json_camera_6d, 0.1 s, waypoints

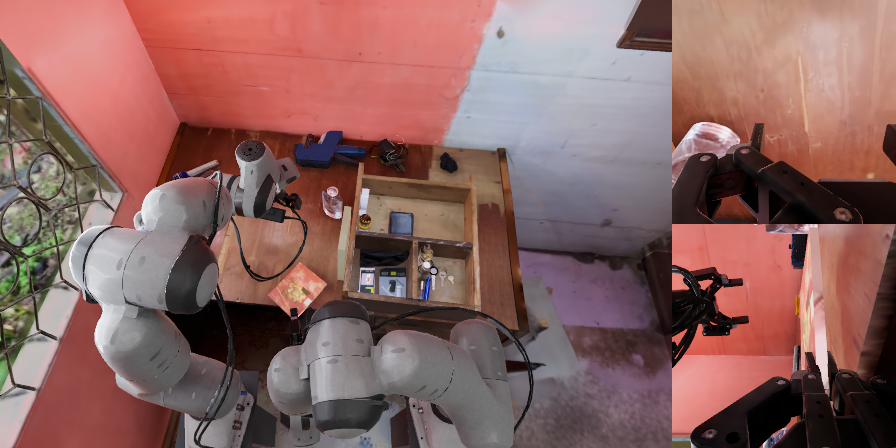R -123 262 1209, -13 -86 49, 1 49 87, 8. L -172 -51 1268, 7 35 93, -97 -21 15, 88. Camera 1224, 0 -49 -87
{"right": {"position": [-0.123, 0.262, 1.209], "rotation": [0.991, -0.120, 0.059, 0.008, 0.494, 0.869], "gripper": 0.008}, "left": {"position": [-0.172, -0.051, 1.268], "rotation": [-0.250, 0.912, -0.325, -0.966, -0.211, 0.152], "gripper": 0.088}}

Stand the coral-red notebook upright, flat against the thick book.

{"right": {"position": [-0.125, 0.238, 1.202], "rotation": [0.984, 0.053, 0.172, -0.173, 0.540, 0.824], "gripper": 0.000}, "left": {"position": [-0.172, -0.051, 1.268], "rotation": [-0.249, 0.912, -0.325, -0.966, -0.210, 0.151], "gripper": 0.088}}
